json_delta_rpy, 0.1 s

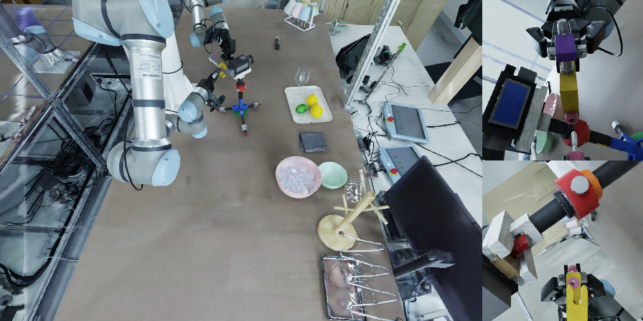R 270 -126 287, 31 95 -1, -55 17 -82, 18. L 328 -15 268, 32 -88 -34, -47 16 -87, 16. Camera 439 -1150 1009, -3 58 -82, 100 6 0

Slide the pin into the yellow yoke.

{"right": {"grip": 0.00}, "left": {"position": {"x": 0.4, "y": 0.3, "z": 0.2}, "grip": 0.00}}
